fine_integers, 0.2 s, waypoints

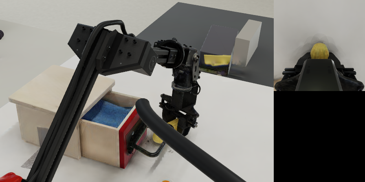R 426 -25 20, -9 3 -100, -38 -93 0, 31. Camera -192 -254 525, 75 39 -54, 46 -89 0
42607,-2461,1970,-30656,6023,1443,3139

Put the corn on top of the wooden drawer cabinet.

43703,-2915,2160,-30655,6024,1397,0
